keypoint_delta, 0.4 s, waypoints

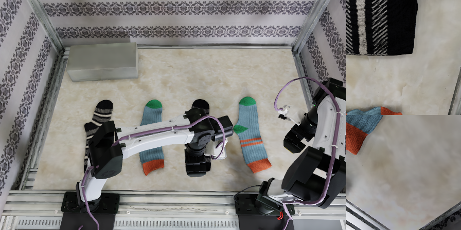R 408 803 362, 0 100 -1, 71 1 70, 92. L 56 843 309, -1 100 1, 3 1 -100, 91. Camera 966, -2 87 49, 100 2 0

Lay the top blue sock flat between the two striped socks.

R500500500497500497503500503 L484480501495501497500500506
